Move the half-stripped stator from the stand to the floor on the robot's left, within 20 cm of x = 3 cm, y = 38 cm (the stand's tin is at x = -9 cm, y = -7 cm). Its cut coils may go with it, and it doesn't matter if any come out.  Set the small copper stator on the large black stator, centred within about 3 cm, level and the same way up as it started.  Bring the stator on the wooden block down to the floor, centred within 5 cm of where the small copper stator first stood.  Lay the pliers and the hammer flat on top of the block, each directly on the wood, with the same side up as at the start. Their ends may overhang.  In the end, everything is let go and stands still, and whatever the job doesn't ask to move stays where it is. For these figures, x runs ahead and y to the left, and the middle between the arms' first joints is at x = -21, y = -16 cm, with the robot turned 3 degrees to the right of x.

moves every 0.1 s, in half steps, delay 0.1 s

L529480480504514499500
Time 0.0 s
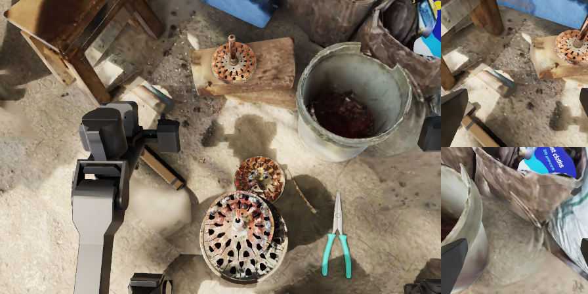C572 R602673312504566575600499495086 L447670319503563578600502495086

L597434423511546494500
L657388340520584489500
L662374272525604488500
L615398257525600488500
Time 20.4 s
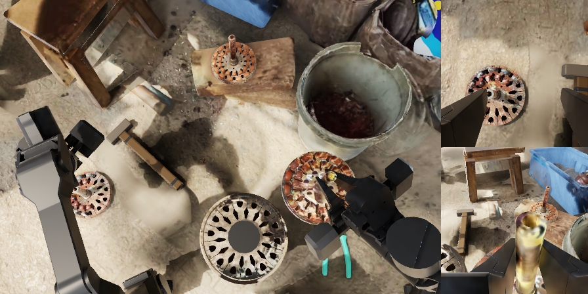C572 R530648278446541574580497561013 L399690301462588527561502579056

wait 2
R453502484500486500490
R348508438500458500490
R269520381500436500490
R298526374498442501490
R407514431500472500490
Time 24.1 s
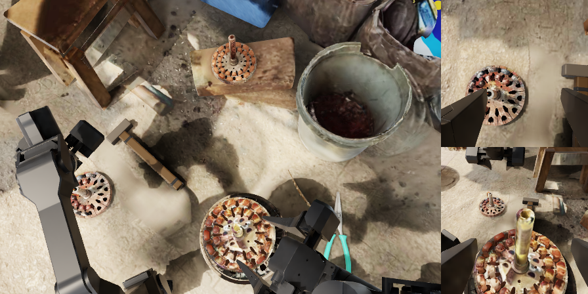C572 R501645253428550548554498584072 L399690301462588527561502579056

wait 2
R517518507494506496500
R569560520482520485500
R633612529467538471500
R681642528459554463500
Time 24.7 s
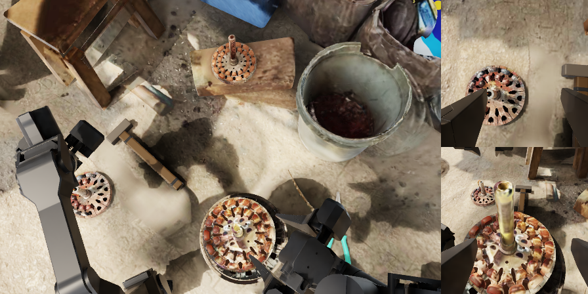C572 R510652255436559550562500579072 L399690301462588527561502579056

R698644516459560463500
R681622503469554468500
R622578494481536479500
R551532494493516490500
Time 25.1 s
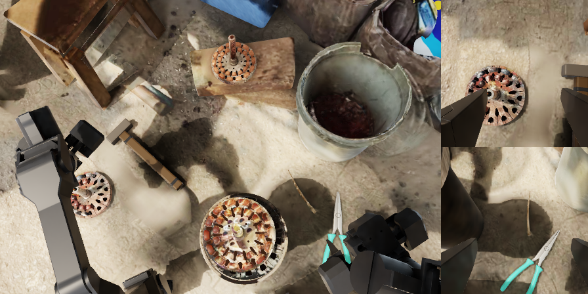C572 R547676258473582551587498550072 L399690301462588527561502579056

R510506499
hold
hold
hold
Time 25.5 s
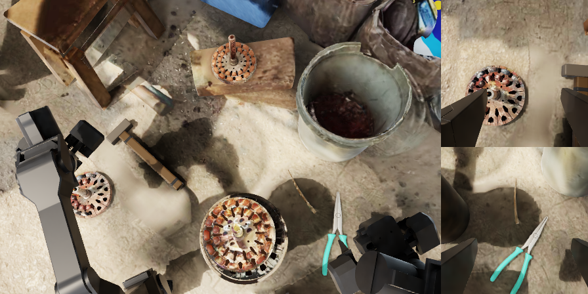C572 R551678257477583550589497546072 L399690301462588527561502579056

hold
R496510501498504501500
R488540502492512501500
R484580503485526500500
R486616502480538498500
R496638501480546496500
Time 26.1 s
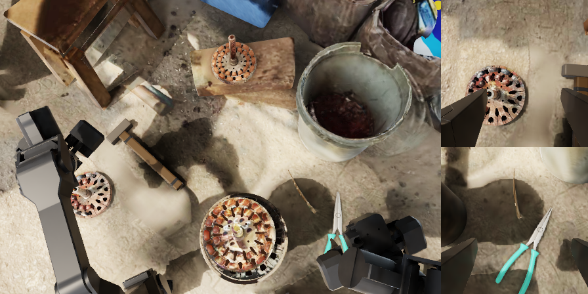C572 R548692258485587547595499531072 L399690301462588527561502579056

R510646497480550496500
R524642490484550495500
R534624487488546495500
R534596487492538496500
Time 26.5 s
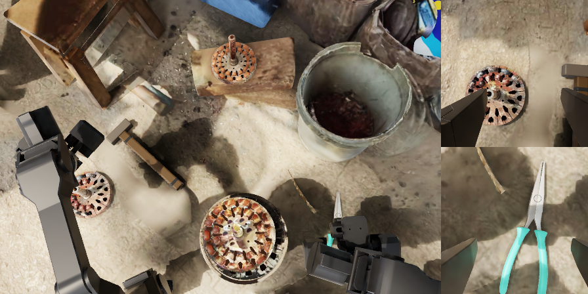C572 R552719256503592539600498497072 L399690301462588527561502579056

R525560492495524497500
R511524496497510499500
R502504499
hold
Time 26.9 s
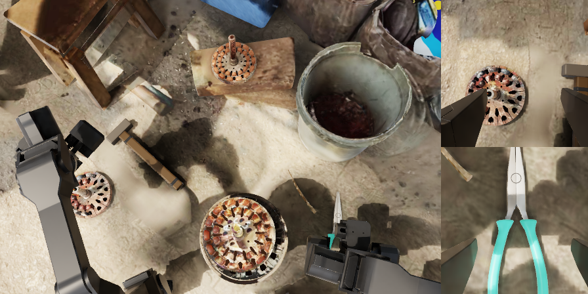C572 R555727255508593537599496487072 L399690301462588527561502579056

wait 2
R498512501
R497524503500498500500
R499530503
R499528504
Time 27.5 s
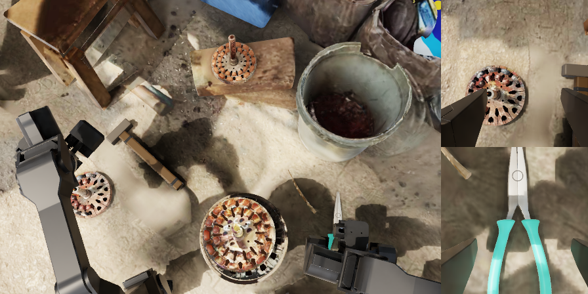C572 R555730255508593537599497488072 L399690301462588527561502579056

R499528504
R499530504
R501530504
R501530504
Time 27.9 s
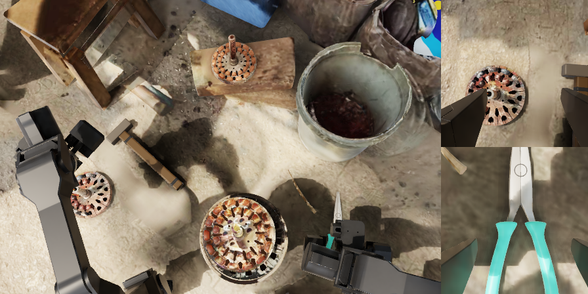C572 R555736256508593537599497488072 L399690301462588527561502579056

R501530504
R501530504
R501518502500498500460
R502506499499498498460
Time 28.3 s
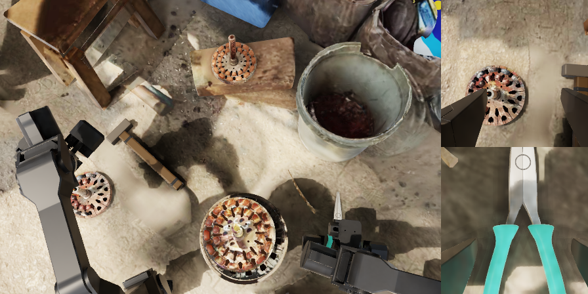C572 R555741257508593537599497488057 L399690301462588527561502579056

R502500499499498498460
R500500500500500500460
R500500500500500500460
R500502500500500500460
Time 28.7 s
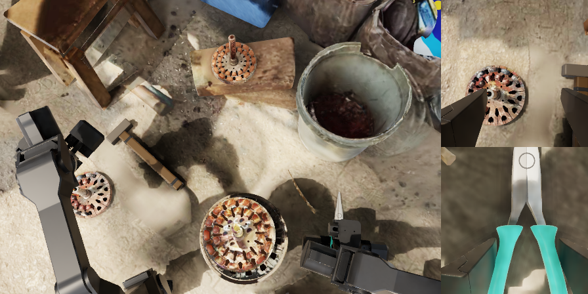C572 R555741257508593537599496489043 L399690301462588527561502579056

R497480509494502500490
R493460519486504502490
R480444536477506505490
R477444547468508506490
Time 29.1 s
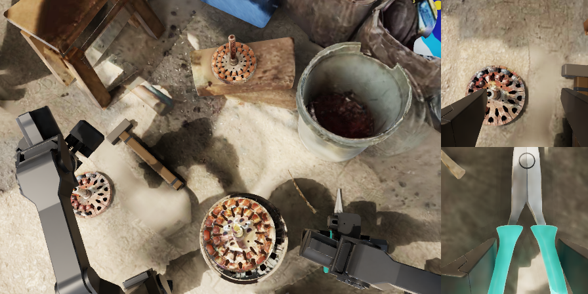C572 R553735260508596527599496486042 L399690301462588527561502579056

R473446553464510507490
R477452552464510507490
R480462542473508507490
R483470533478506505490
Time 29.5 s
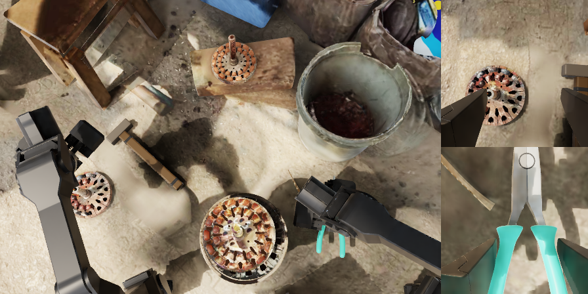C572 R549726269505600506598497480042 L399690301462588527561502579056

R490486516490502501490
R496494508
hold
hold
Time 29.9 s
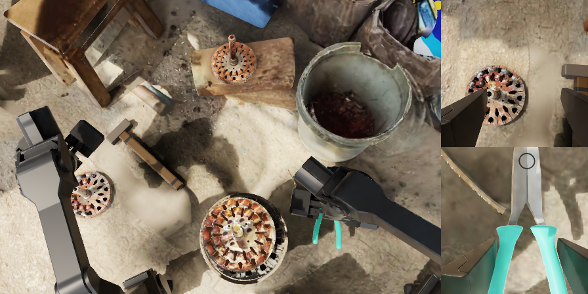C572 R547723272504600499598496479042 L399690301462588527561502579056

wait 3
R493500504501498502490
R476498518504492505490
R451498537507482510490
R425496555511470515490
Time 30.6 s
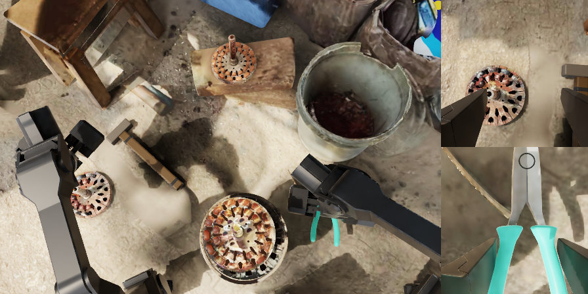C572 R544723275502600501598498482042 L399690301462588527561502579056

R403496571516462518490
R388496582521456519490
R375496588526450521490
R367498591530446520490
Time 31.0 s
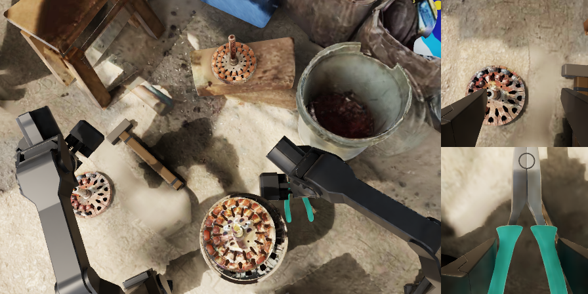C572 R525724289488599511599511510042 L399690301462588527561502579056

R361500591534446521490
R362502588536446520490
R367504583539446517490
R375502574541448516490
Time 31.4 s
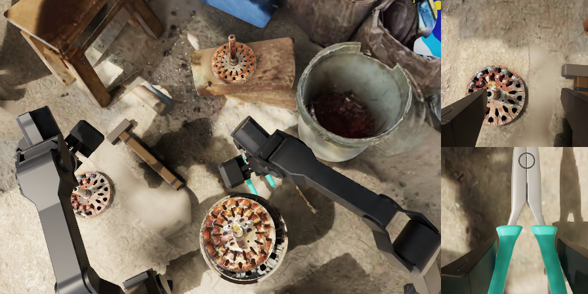C572 R498726307467592523585518549042 L399690301462588527561502579056

R386502564540452514490
R399500553538458513490
R415504544535466510490
R433504532530472507490
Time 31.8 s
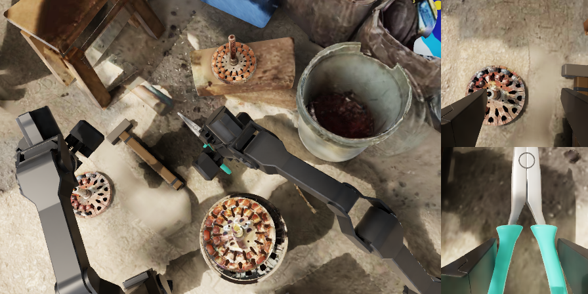C572 R476729320450581531563509577042 L399690301462588527561502579056

R450500522523480505490
R471500514514488504490
R489500504507494502490
hold
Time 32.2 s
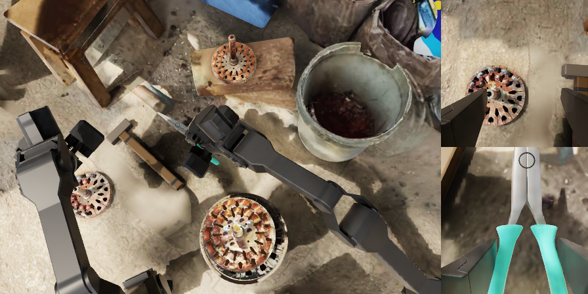C572 R468730324443574535552500585042 L399690301462588527561502579056

hold
R499496503
hold
hold
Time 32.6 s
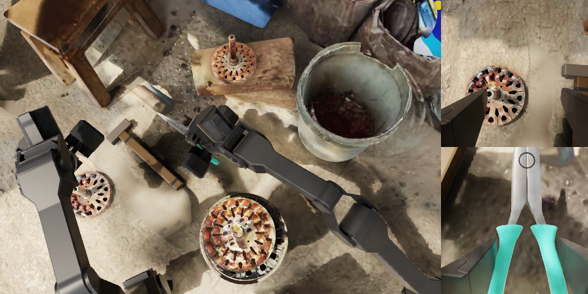C572 R468730324443574535552500586042 L399690301462588527561502579056

hold
hold
R497510499
R496520499
R497526499
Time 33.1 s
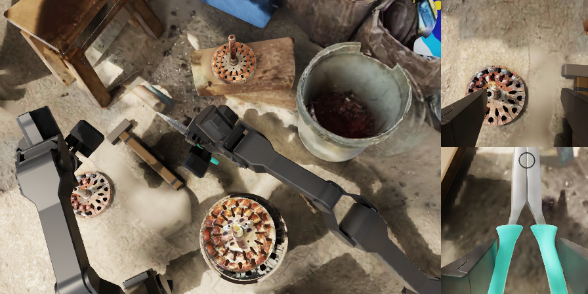C572 R467731324443574535552500586042 L399690301462588527561502579056

R498528501
R498524501
R498524501
R497528499
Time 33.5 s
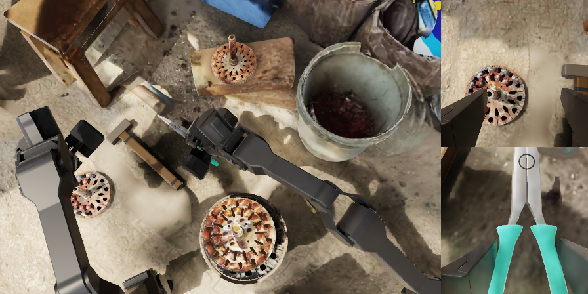C572 R467735324442573535552500586042 L399690301462588527561502579056

R500530500
R502528499
R504526499
R504518499497502497515
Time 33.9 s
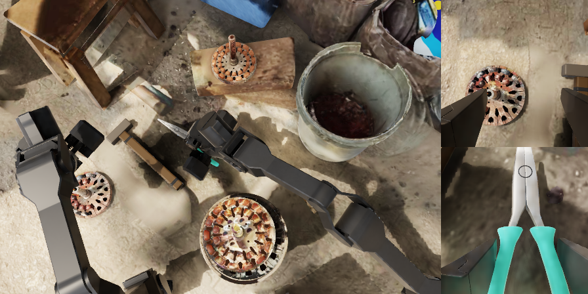C572 R466738324441573535551499586042 L399690301462588527561502579056

R504514499497502497515
R502506499497500499515
hold
hold
